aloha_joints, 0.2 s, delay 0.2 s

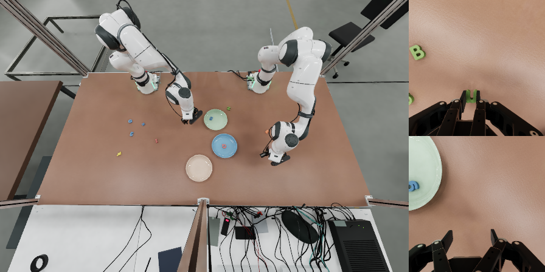R joints 37 21 12 -122 -8 141 6, 373 -102 78, 0 -3 -100, 75 -66 2, 74. L joints -4 35 -2 -104 3 140 -32, 650 468 47, 2 0 -100, 42 -91 1, 22. Camera 854 30 1051, -33 -1 -94, 0 100 -1
[-0.069, 0.607, -0.035, -1.822, 0.046, 2.444, -0.560, 0.25, 0.646, 0.365, 0.205, -2.135, -0.145, 2.466, 0.106, 0.84]

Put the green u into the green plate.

[-0.141, 0.474, -0.044, -1.959, 0.045, 2.430, -0.642, 0.00, 0.549, 0.217, 0.179, -2.353, -0.055, 2.564, 0.082, 0.84]
